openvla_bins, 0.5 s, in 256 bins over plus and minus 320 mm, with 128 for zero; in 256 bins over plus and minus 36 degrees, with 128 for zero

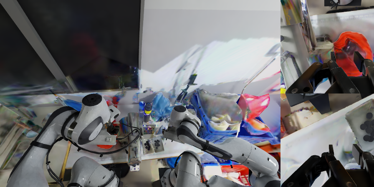R 228 359 872, -3 79 61, -95 -21 22, 40. L -185 244 665, -3 65 76, -100 -1 -3, 40. Camera 1065, 3 -65 -76

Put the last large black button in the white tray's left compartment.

180 113 129 132 106 127 118 128 128 128 128 128 128 116
